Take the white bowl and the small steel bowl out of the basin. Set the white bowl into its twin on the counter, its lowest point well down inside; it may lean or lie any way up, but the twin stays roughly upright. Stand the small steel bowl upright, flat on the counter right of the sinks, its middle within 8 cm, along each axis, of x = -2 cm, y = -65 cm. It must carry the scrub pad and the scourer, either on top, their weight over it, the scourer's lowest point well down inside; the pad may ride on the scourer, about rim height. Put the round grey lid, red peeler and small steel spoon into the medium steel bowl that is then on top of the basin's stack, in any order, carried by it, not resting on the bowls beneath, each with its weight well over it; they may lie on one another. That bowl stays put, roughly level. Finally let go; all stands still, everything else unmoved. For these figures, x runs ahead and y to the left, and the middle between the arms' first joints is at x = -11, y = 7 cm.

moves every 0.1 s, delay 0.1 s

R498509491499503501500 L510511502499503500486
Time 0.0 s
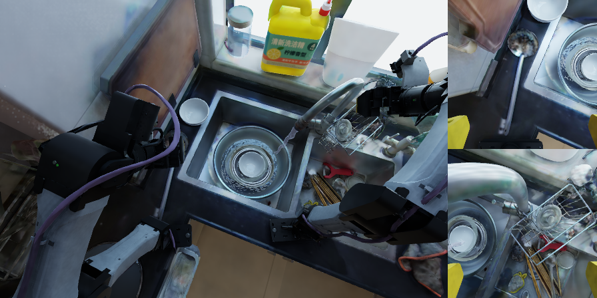C568 R597620330495588548600502507095 L457622301497589546600501505095

R496518482498507501500 L519522504498506501486
R493524475497510501500 L527531505497508502479
R493519474499512499500 L529531508498506501486
R495516476500513498500 L529529510500505501492
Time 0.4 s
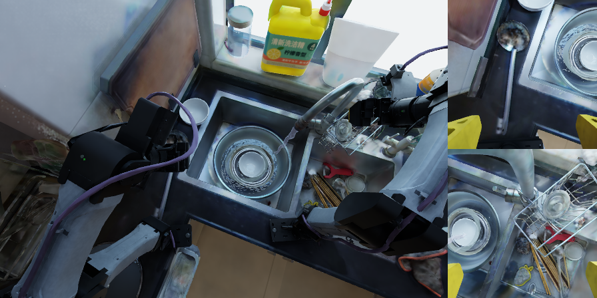C568 R595628324494590543600505502095 L463629300499591541600503496072

R496519477500515498500 L528530512501504501500
R496523477499516499500 L528530512501504501500
R496525477499517499500 L528530513502504501500
R498517484500514498500 L522522512502503501500
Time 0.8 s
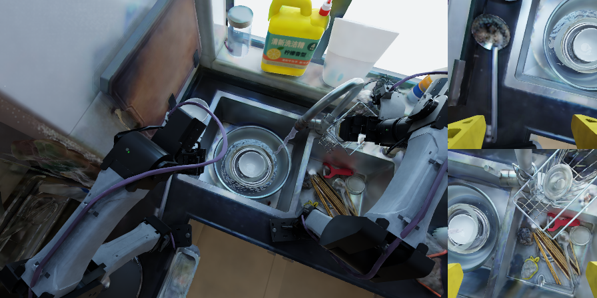C568 R592637316500591541599505490095 L473640301501593537599504487068

R498517484500514498500 L523522511503503501486
R497519484500514498500 L524524511503504501486
R494525479499516498500 L528530510502505502492
R495518484500513498500 L521524510501503502500
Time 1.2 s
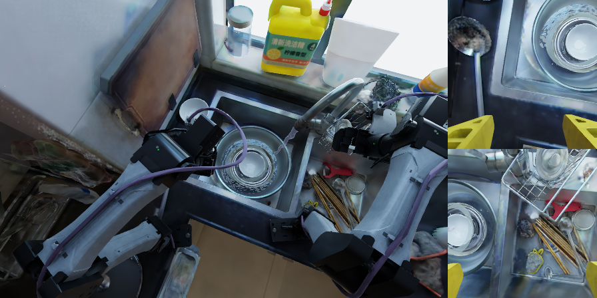C568 R590645309506592538597504476095 L481649303503593536598505480054

R495516486500512498500 L523524510502503502486
R496517487500513498500 L524525509503503501486
R494523483499514498500 L528532508502505502492
R495517486500511498500 L521526508502503502500
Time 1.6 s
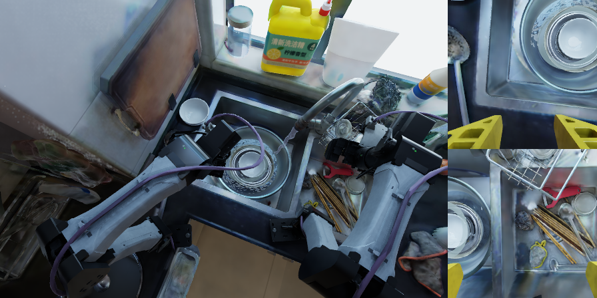C568 R588652303511593535594502465095 L489658304503594535596506474041

R497513489500510498500 L522525510502503501500
R499511491500510498500 L524525509503504501500
R497515489500510498500 L528531508503506502500
R497512490500508499500 L522527507502505502500
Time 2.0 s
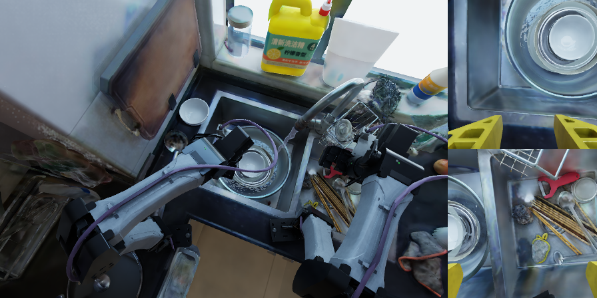C568 R586658299514594532590501456095 L496667306504594533595507469040

R499505494501506499500 L522526508503504501486
R501500499501504499500 L524526509503505501486
L528532507503507502492
L522528506502506502500
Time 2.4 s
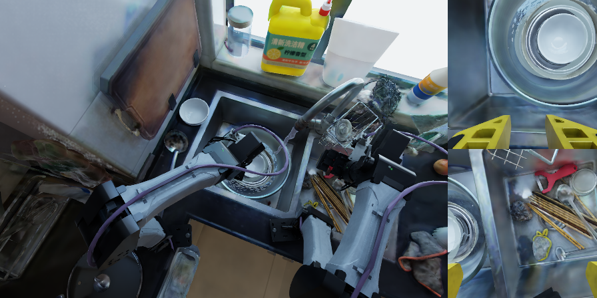C568 R585660297516594531588501452095 L504676307505594533593508463027

L522528506503506502500
L523527507503506501500
L528533507503507502500
L522527506503506502500
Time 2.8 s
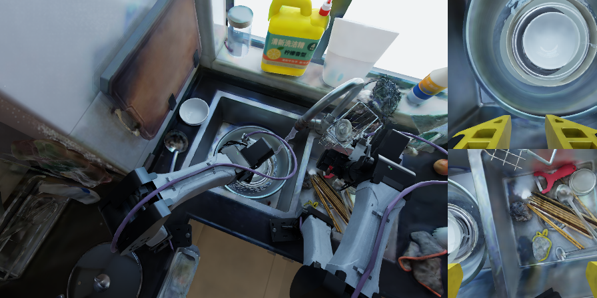C568 R586660297517593531587501451095 L512686308506594532590509457027

L524525508503506501500
L528522510504506499500
L533527510504507499500
L528523508504506499500
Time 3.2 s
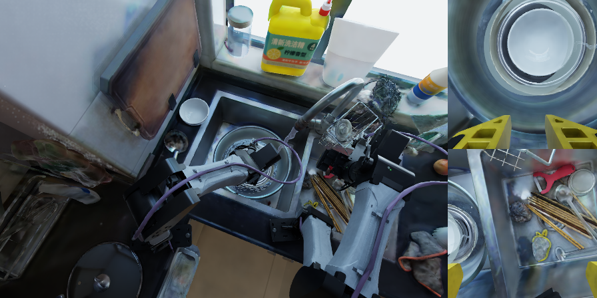C568 R586660297517593531587501451095 L518696309506595531587510452027

L527523507504506499500
L527521508504506499500
L528522509504506499500
L524521508504506500500
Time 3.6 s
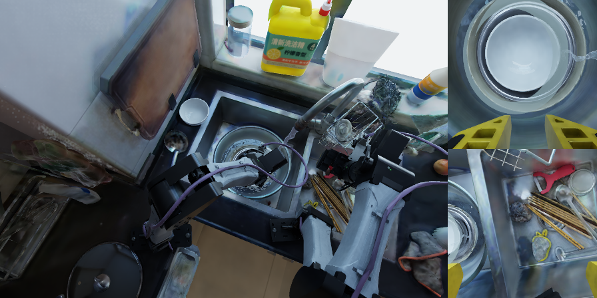C568 R586660297517593531587501451095 L526704309508594532584511447027

L516513506503504500500
L514509506503503500500
L513508506503503500500
L513510505503503500500
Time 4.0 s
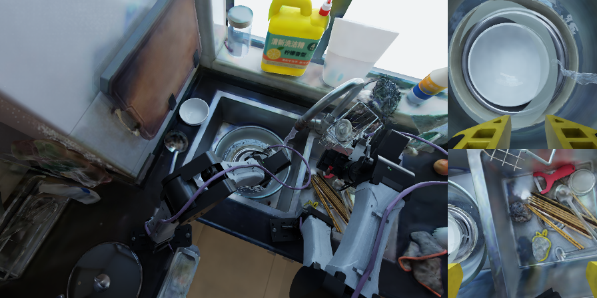C568 R586660297517593531587501451095 L530709310510594533582511443027

L509511504502503501500
L508510503502502501500
L508509504502502501500
L509508504502502500500
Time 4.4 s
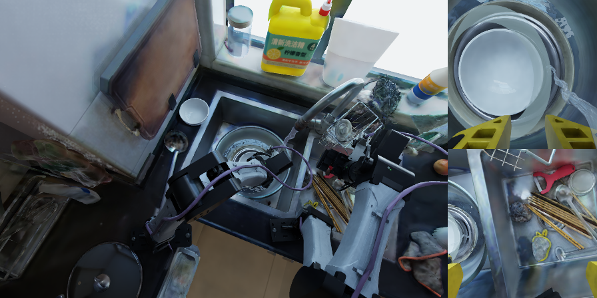C568 R586660297517593531587501451095 L533712311511594533580511442027

L509509504502502501500
L506507503
L505505503
L503503502
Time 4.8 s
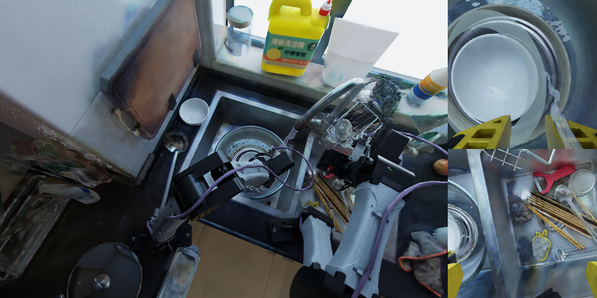C568 R586660297517593531587501451095 L535714311512594533580511441027

L502502503
L502503503
L502503503
L501503502
L499502501
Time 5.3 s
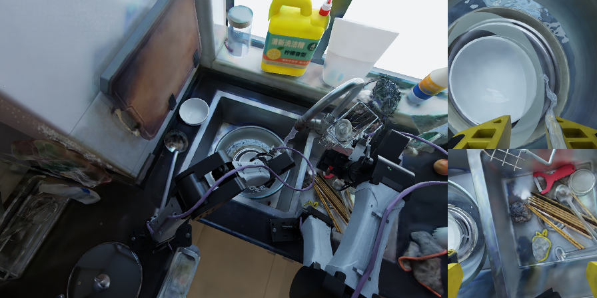C568 R586660297517593531587501451095 L535714311512594533579511440027

hold
hold
hold
hold
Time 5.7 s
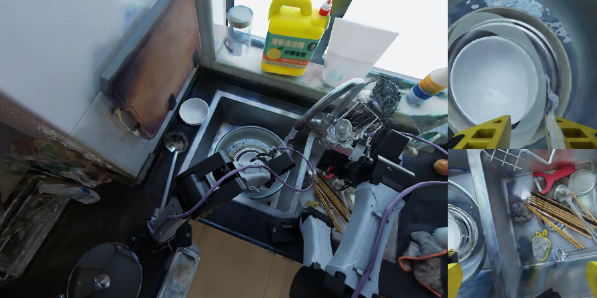C568 R586660297517593531587501451095 L535714312511593534579513440027

hold
L505510505
L509521510
L511531513
L510536512
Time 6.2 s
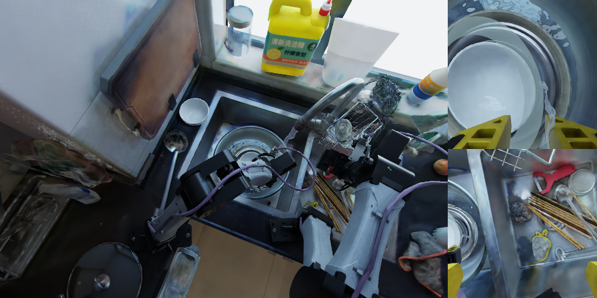C568 R586660297517593531587501451095 L537718313511593534579513440027

L506530509
L504524508
L502512506
L503504506
